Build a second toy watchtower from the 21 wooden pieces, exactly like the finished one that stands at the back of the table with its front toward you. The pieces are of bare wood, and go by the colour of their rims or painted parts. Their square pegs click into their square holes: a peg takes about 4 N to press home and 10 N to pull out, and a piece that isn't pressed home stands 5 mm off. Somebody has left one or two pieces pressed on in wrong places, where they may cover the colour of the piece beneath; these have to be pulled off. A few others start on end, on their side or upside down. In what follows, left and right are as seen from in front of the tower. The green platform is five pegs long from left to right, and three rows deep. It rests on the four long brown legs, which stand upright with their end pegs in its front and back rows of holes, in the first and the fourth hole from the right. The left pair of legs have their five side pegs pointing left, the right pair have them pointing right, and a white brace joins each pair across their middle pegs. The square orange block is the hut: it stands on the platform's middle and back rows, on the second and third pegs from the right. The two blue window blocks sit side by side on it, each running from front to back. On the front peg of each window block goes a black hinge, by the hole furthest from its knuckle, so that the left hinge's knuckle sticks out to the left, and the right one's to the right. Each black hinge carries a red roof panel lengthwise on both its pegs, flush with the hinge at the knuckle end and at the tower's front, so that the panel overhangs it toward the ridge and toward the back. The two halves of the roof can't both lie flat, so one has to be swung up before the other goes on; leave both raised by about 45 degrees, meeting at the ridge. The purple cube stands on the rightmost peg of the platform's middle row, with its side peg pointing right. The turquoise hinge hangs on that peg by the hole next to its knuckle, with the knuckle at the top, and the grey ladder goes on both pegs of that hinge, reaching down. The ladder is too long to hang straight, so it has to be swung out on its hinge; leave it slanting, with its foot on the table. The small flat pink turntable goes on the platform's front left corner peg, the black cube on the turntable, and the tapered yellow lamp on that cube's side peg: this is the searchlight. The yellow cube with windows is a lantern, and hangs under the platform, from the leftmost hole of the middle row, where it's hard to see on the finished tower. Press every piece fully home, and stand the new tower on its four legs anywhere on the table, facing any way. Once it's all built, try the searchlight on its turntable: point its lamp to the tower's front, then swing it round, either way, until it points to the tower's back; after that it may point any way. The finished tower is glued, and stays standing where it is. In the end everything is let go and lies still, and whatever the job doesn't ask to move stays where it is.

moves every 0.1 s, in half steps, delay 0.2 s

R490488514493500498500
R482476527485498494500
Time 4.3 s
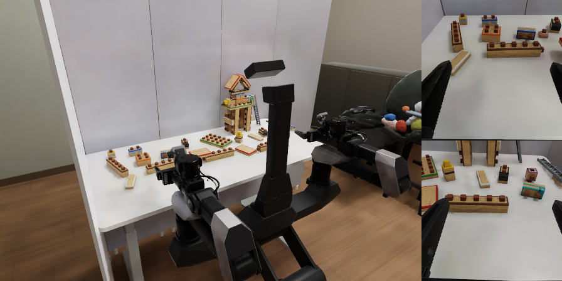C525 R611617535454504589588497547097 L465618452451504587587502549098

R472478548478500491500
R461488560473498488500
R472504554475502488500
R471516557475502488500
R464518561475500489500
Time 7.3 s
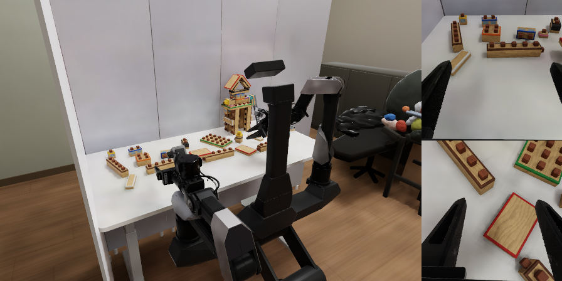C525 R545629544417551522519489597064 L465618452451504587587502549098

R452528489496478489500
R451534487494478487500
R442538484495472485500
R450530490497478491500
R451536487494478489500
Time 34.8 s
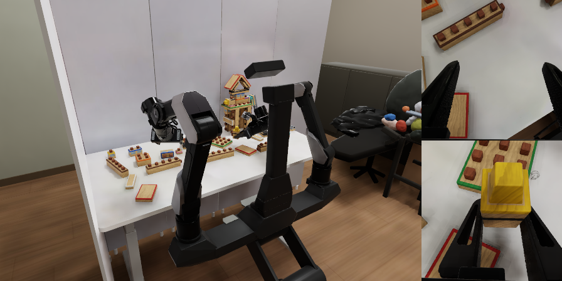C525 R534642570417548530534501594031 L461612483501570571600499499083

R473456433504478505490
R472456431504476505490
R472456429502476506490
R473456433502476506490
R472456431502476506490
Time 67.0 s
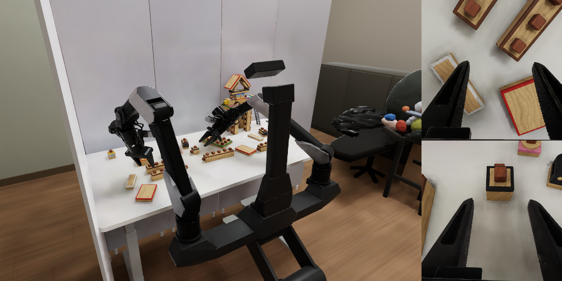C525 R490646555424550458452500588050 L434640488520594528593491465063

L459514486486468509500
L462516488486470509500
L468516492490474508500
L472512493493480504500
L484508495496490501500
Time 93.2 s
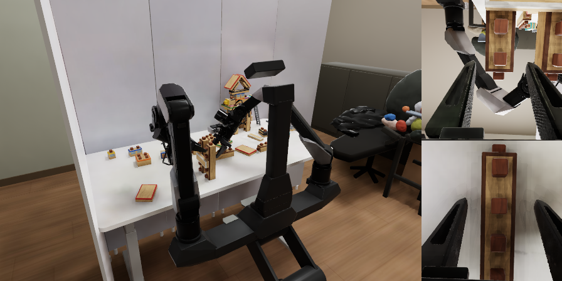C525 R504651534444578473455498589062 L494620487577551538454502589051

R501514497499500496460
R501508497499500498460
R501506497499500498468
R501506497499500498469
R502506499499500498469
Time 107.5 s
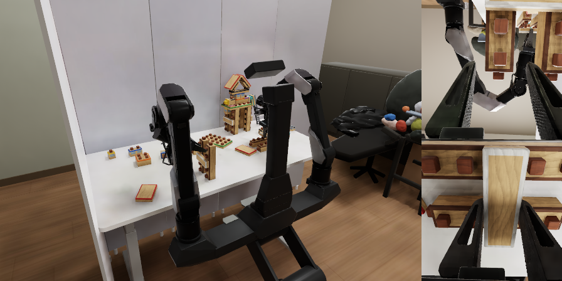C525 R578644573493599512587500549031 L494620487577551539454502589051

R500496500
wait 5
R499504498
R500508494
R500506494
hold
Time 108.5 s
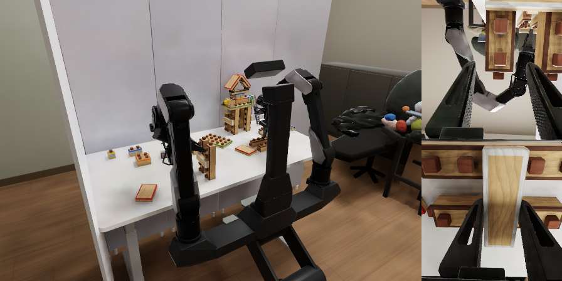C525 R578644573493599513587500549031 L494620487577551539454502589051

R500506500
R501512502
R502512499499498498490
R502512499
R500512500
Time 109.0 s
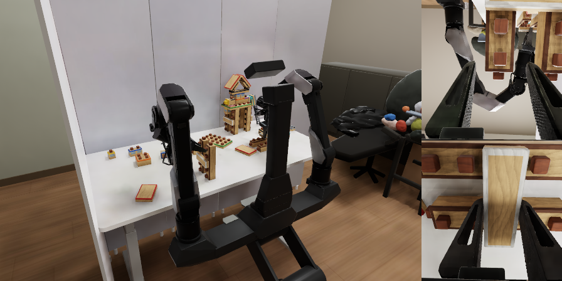C525 R578645573493599513587500549031 L494620487577551539454502589051

R500508500
R500508500
R500508500
R500508500
R500508500
R500508500
R500508500
R500508500
R501504497
R502498495500498500490
R498500494
R495500498498500501490
R496500501
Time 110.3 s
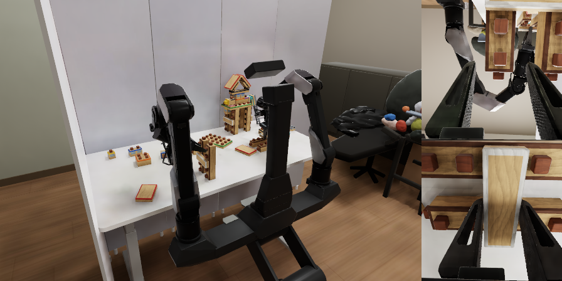C525 R578646573493599514587499549031 L494620487577551539454502589051

R500500506
R504500507
R508498504
R504498499
R502498495
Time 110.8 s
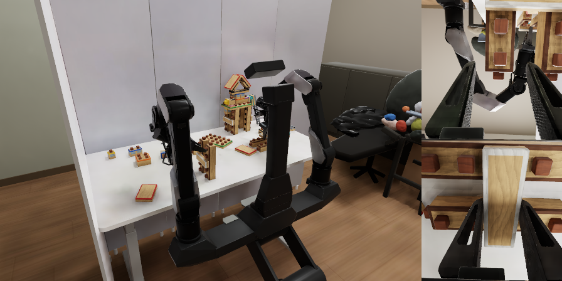C525 R578646573493599513587499550031 L494620487577551539454502589051

R501504497
R497510499
R500508500
hold
hold
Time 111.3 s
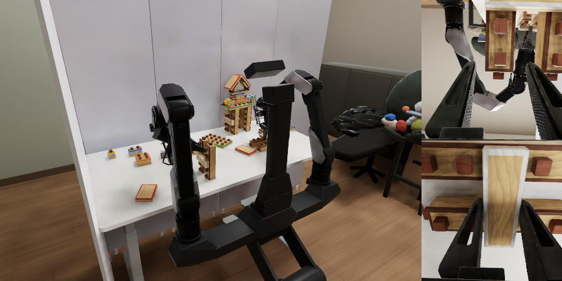C525 R578646573493599513587500550031 L494620487577551539454502589051

hold
R503506497497500499490
R506510494
R508516491495500498490
R509518489494500496490
R511528483491500492490
R516536478486500490490
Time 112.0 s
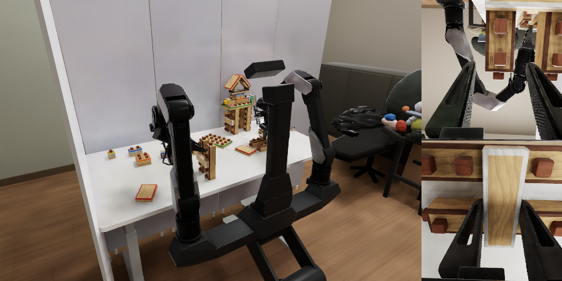C525 R578647573493599514587500550031 L494620487577551539454502589051

R520540472483500489490
R524542466481500487490
R523540467481500487490
R523540469481500487490
R516528478486500490490
R508516487492500494490
R504506494497500497490
R499496503500500500490
R498494501
R500494500
R502496499
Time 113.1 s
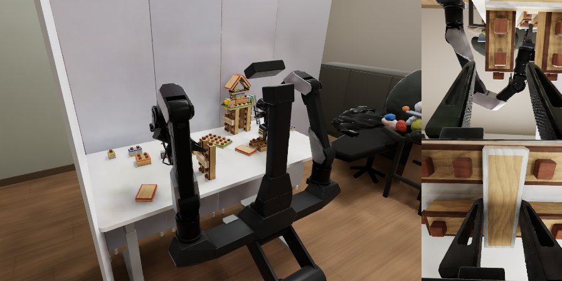C525 R578648573493599513587499550031 L494620487577551539454502589051

R500496500
hold
hold
hold
R500500500 L472508512503506514513
R500502500503500501490 L445514523505514526513
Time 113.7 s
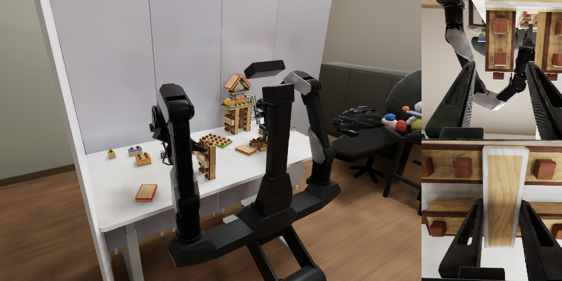C525 R578648573494599513587499550031 L494620487577551539454502589051

L451510523502508518507
R500500500501498502521 L450512526502506518500
R500500500500498500521 L441514524505512528500
R500500500500500500518 L451508525505508520500
L451510525504508518500
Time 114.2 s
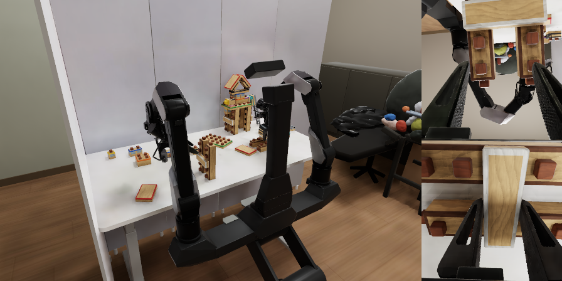C525 R578648573493599513587500550040 L484622491570563534464490593063

L441516524505514528500
L453510522505508520500
R501476497502504499500 L453510522504508518500
R500454494504508499500 L441514524507514525500
R497456497504506501500 L451510523505508521500
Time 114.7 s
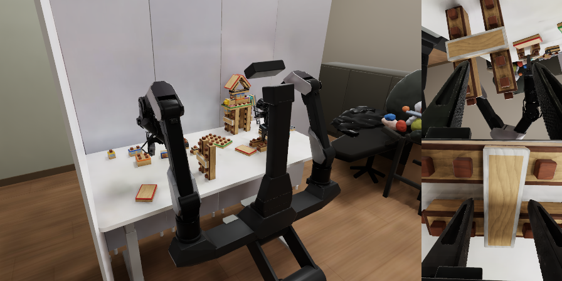C525 R578648572493599513587500549050 L473625496561574530476481595063

R494466496509510501513 L451512523505508520500
R497474492510520499513 L441516524505514526500
R495482491508512497508 L453510522505508520500
R493488492509514497500 L453512522505508520500
R495492491514526497500 L439514525507514527500
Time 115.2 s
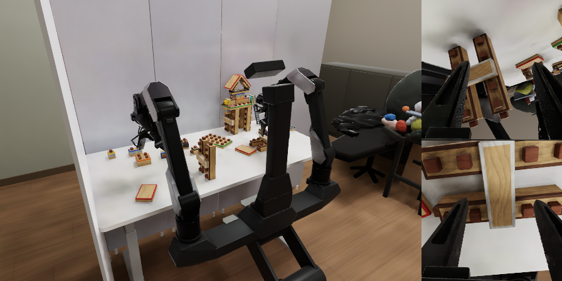C525 R578640572496598519592496539061 L460628502548583529491472596063

R492494490510518499500 L450508521505510521500
R492496488510516499500 L451512523505508520500
R492496490514526497500 L441516526505514528500
R492498490508518497500 L452512521505508520500
R490498491508516497500 L451512523505508520500
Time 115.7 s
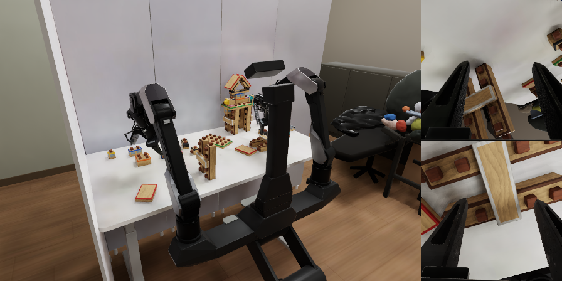C525 R578639570503596528598491518062 L448631507534590528506468595063

R495498491513526495500 L439514525507514527500
R494500489509518497500 L452510521507510521500
R492502488507516496500 L452512521505508520500
R494502489511526494500 L439514525505512528500
R492504490507518496500 L451510523505508521500
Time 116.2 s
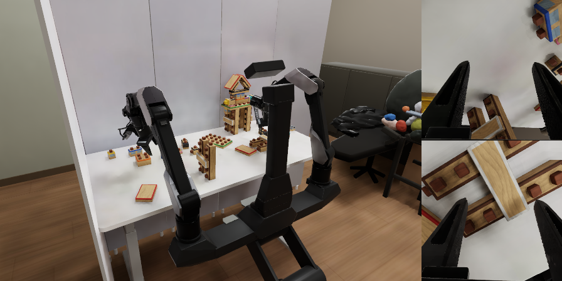C525 R577638569511593536599489497062 L437634512519593530522466592063

R492506488507516496500 L450512521505510520500
R492504490513526494500 L439514525507514525500
R493504492507518496500 L450512521505508520500
R490508491507516496500 L451514519505508520500
R495506491511528494500 L439514525507514527500
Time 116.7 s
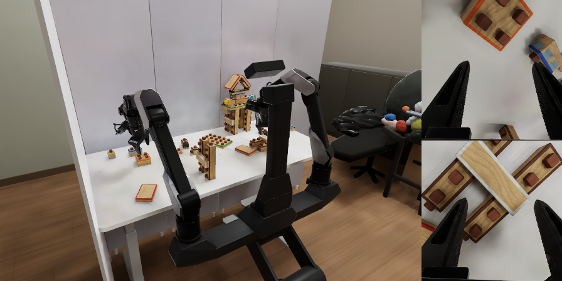C525 R577637567522589541596488474062 L424636518503594533538468587063

R492506490506518494500 L451510519505508521500
R490508491506516494500 L451514519505508520500
R494506489513526494500 L441514524505514528500
R493508492509516495500 L450510519505508521500
R490512491506516494500 L451514517505508520500
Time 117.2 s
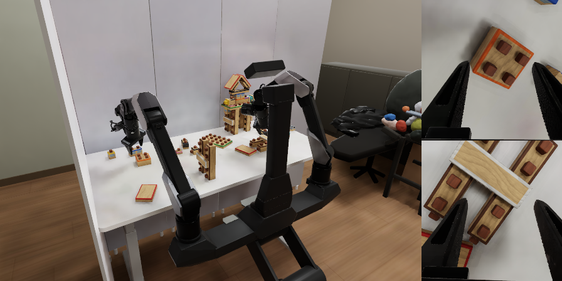C525 R576637566533584543588490453062 L412639523489592538552473581063

R495508491511528494500 L440516523505514526500
R493508492506518494500 L451512517505508520500
R493514492506518494500 L451516517505508520500
R495516491513526494500 L439514525505514528500
R494514494508518493500 L453512516505508520500
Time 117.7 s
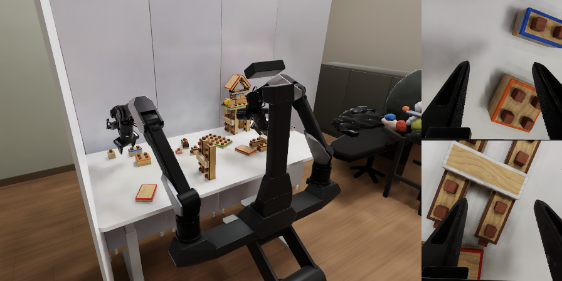C525 R575638564543580542576492436062 L400642528476586544564480574063

R493522492504516492500 L456518513503506516500
R495522491507520496500 L453514518503510520500
R495524491506518494500 L451512517505508521500
R496518495504510494500 L469510508502504512500
R496518495502508495500 L477508506501504510500
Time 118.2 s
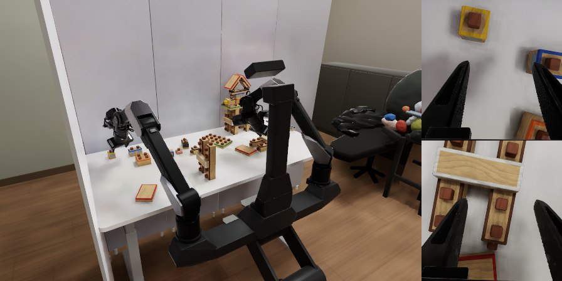C525 R574641562553575539562497421062 L389644534465579551574490567063

R498516494503510497500 L475508507501504510500
R498516494503510497500 L473508507501504510500
R499516496502508495500 L476508504501504508500
R497514497502506495500 L479504505503502508500
R497514497501506497500 L480502505503502508500
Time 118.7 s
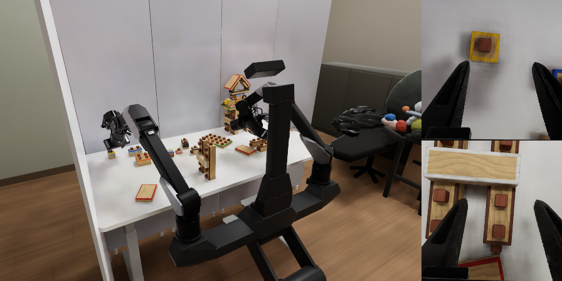C525 R574644561558573537554500416062 L383646536460575554577496563063

R499512496501506497500 L483504506503504508500
R499510496501506497500 L483504506501504508500
R499508496 L486504503
R499508496 L492502501
R499504496 L493500498
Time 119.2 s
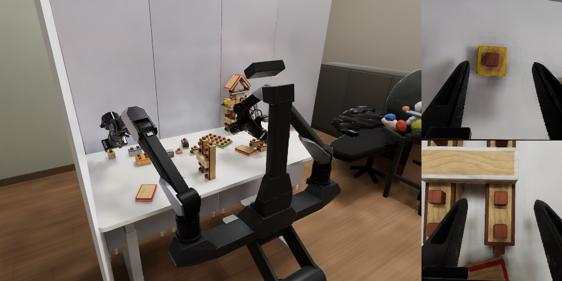C525 R574646561561571535549501413062 L380646538458571556579499561063

L496500499
L496500499
L496500499
L497500499
hold
hold
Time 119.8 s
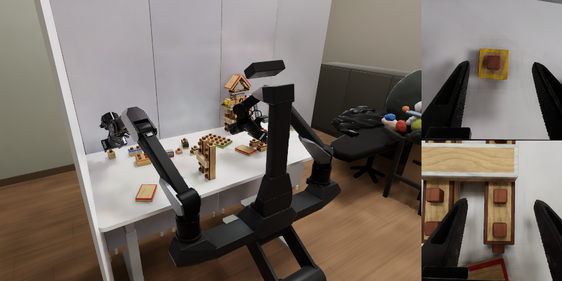C525 R574646561561571535549500413062 L379646538457571556579500561063

hold
R506514504
R511526509
R514532510
R516532509
R514526510
R514520510501502496500
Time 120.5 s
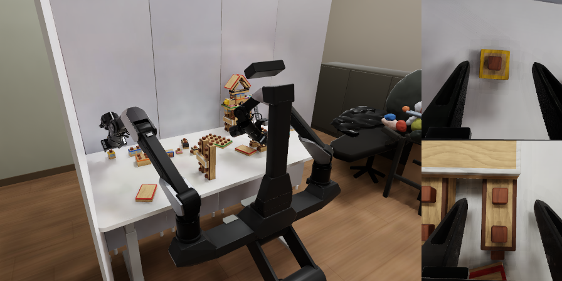C525 R574651561561571535550500413062 L379646538457571556579500561063

R509510508501500497460
R504506505499500498460
R503502503500500500460
R503500503500500500468
R503500503500500500469
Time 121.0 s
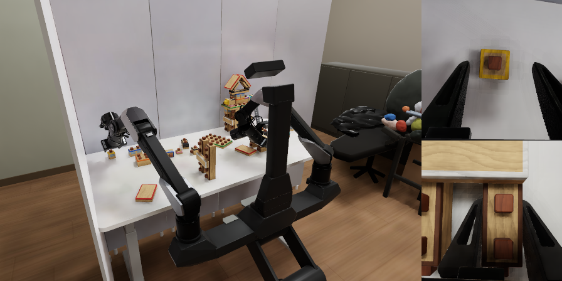C525 R576654562562570535550500413031 L379646538457571556579500561063

R503500503500500500469
R496470495498502505490
R490440489495502510490
R478424478492500520490
R469422471491500529490
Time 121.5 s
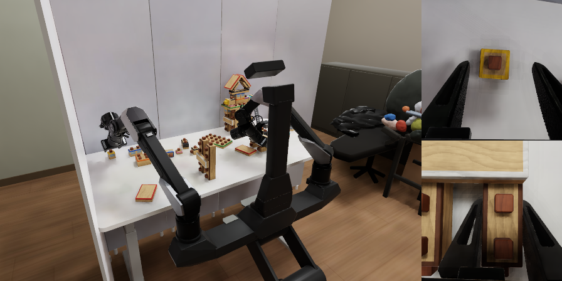C525 R576653561562572533549498413031 L379646538457571556579500561063

R463426460489500536490
R459430455488498538490
R459432453488498538490
R460434452488500538490
R460440452486500539490
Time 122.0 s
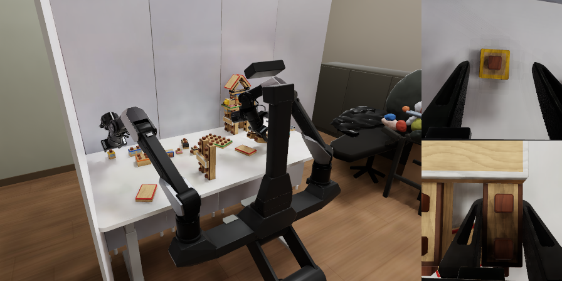C525 R569639552543588521547497412031 L379646538457571556579500561063

R460444452486498539490
R460450452488498538490
R460454452486500539490
R460460450486500539490
R462466452486500539490
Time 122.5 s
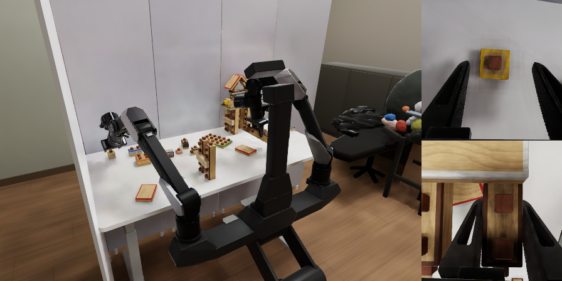C525 R559628541515599506547498412031 L379646538457571556579500561063

R464472449486500539490
R464474449486500539490
R465480448486500539490
R465484448483500537490
R465488448483498537490
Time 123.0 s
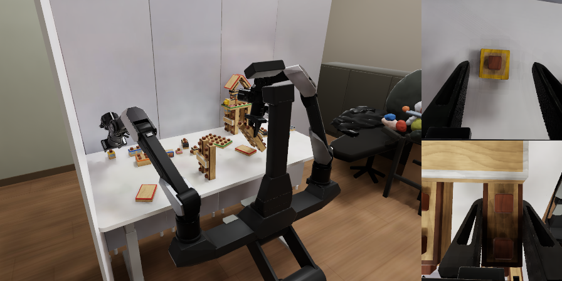C525 R549624529485598491546499411031 L379646538457571556579500561063

R464492449486500539490
R465496448486500539490
R467498446483498537490
R481496464489498525490
R484498472492498520490
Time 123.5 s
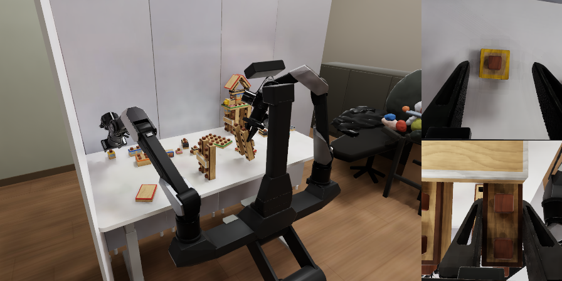C525 R540625518456587477545499411031 L379646538457571556579500561063

R480500471493500522490
R479504469493498522490
R490500478494498515490
R492500484497498510490
R491502486497498510490
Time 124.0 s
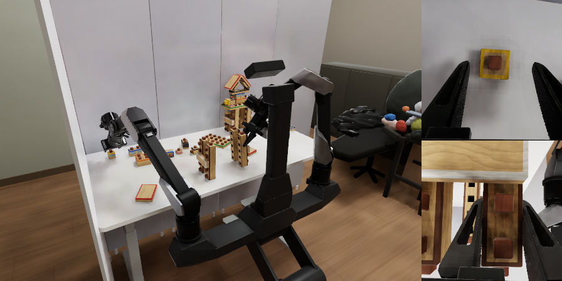C525 R536627511444577471545499411031 L379646538457571556579500561063

R490504484497498510490
R492506488496500508490
R492504488496498508490
R491506486498498507490
R492504488498498507490
